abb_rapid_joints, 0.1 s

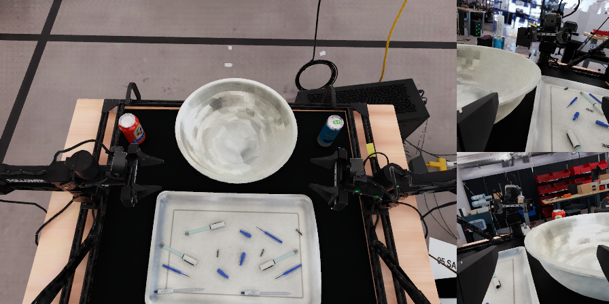R joints 8 1 -1 7 19 9, 24 -220 195, 20 98 9, 97 -18 -18, 80. L joints 1 7 5 -1 -3 -11, 12 214 195, 7 -100 -4, -98 -7 18, 80. Camera -307 12 1024, 43 1 -90, 2 -100 0
T_ROB_R: MoveAbsJ [8.1,0.5,-1.4,6.9,19.5,8.7], vmax, fine, tool0;
T_ROB_R: g_MoveTo 79.8;
T_ROB_L: MoveAbsJ [1.0,6.7,5.4,-1.3,-2.8,-10.6], vmax, fine, tool0;
T_ROB_L: g_MoveTo 79.8;

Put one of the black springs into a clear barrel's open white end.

T_ROB_L: MoveAbsJ [-1.4,15.0,12.5,-7.1,-3.8,-18.8], vmax, fine, tool0;
